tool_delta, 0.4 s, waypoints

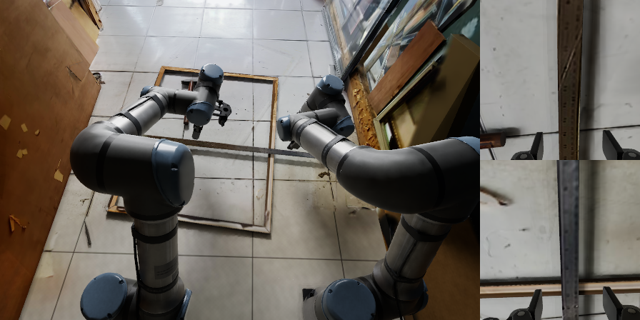R 215 921 692, -25 97 3, -11 0 -99, 60. L -153 920 734, -26 97 3, -11 0 -99, 60. Camera 1023, 2 84 55, 100 -2 0

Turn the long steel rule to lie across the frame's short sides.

R520501572500500500499 L519500572500500500501
